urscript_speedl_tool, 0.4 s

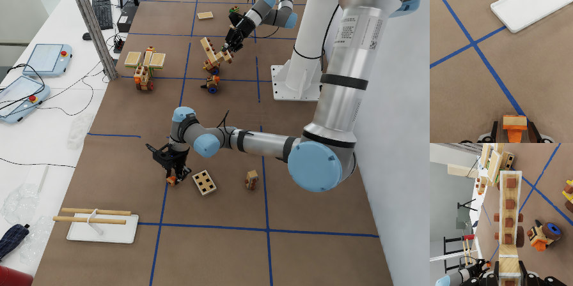R 50 804 1096, -65 49 -58, 38 87 31, 32. L -171 981 513, -23 92 -30, -79 0 61, 45. Camera 1007, 0 82 58, 100 0 0

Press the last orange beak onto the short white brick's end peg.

speedl(in_tool([0.000, 0.000, 0.000, 0.00, 0.00, 0.00]), a=5) # right
rq_move(255) # right
speedl(in_tool([-0.001, 0.000, 0.003, 0.00, 0.00, 0.00]), a=5) # left
rq_move(135) # left
